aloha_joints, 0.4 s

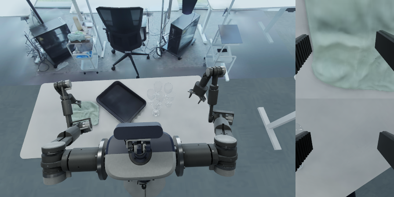R joints -52 67 93 -104 27 144 48, 452 -416 232, -4 1 -100, -69 -73 2, 74. L joints -121 -85 80 -81 1 113 5, 507 580 63, -1 0 -100, 12 -99 0, 74. Camera -106 -24 1313, 48 -2 -88, -4 -100 0
[-2.107, -1.480, 1.388, -1.407, 0.018, 1.964, 0.095, 0.99, -0.914, 1.177, 1.631, -1.818, 0.469, 2.522, 0.841, 0.99]

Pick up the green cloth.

[-2.060, -1.386, 1.360, -1.318, -0.062, 1.835, 0.229, 0.99, -0.914, 1.177, 1.631, -1.818, 0.469, 2.522, 0.841, 0.99]
